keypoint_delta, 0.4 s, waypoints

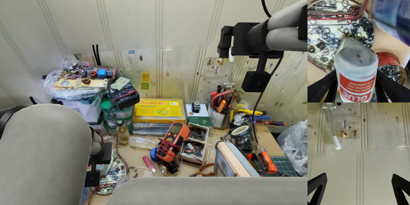R 219 191 383, 1 62 79, -100 -1 2, 89. L -220 579 247, -20 98 2, -97 -19 -13, 49. Base. Camera 681, -1 72 70, 100 1 0

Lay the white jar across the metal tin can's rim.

R500500500495500500504500500 L477442481563512470468493484 B500500500
